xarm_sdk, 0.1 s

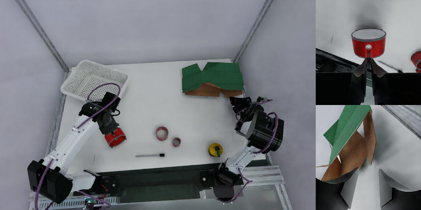R 410 -463 57, 95 -15 -26, -30 -60 -74, 45. L 229 217 151, 26 16 -95, 51 -86 0, 12. Camera -85 13 959, 48 -3 -88, -6 -100 0
right.set_servo_cartesian([410.2, -462.9, 57.3, -109.4, -37.9, -86.8])
right.set_gripper_position(417)
left.set_servo_cartesian([228.7, 216.7, 151.3, -179.8, -17.8, 30.4])
left.set_gripper_position(110)

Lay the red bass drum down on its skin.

right.set_servo_cartesian([410.2, -462.8, 57.3, -109.3, -37.8, -86.9])
right.set_gripper_position(418)
left.set_servo_cartesian([230.6, 237.5, 158.4, -179.9, -19.6, 46.9])
left.set_gripper_position(0)
